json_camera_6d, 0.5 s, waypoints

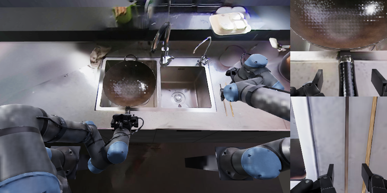R 493 16 911, 1 56 83, 100 0 -1, 45. L -106 113 863, 0 -36 93, 100 0 0, 75. Camera 1085, -1 -40 -92
{"right": {"position": [0.493, 0.016, 0.911], "rotation": [0.008, -0.831, 0.556, 1.000, 0.003, -0.010], "gripper": 0.045}, "left": {"position": [-0.106, 0.113, 0.863], "rotation": [-0.002, -0.932, -0.363, 1.000, -0.001, -0.002], "gripper": 0.075}}

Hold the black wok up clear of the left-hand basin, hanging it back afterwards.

{"right": {"position": [0.493, 0.016, 0.911], "rotation": [0.008, -0.832, 0.555, 1.000, 0.003, -0.010], "gripper": 0.045}, "left": {"position": [-0.107, 0.113, 0.876], "rotation": [0.002, -0.932, -0.363, 1.000, 0.007, -0.012], "gripper": 0.065}}
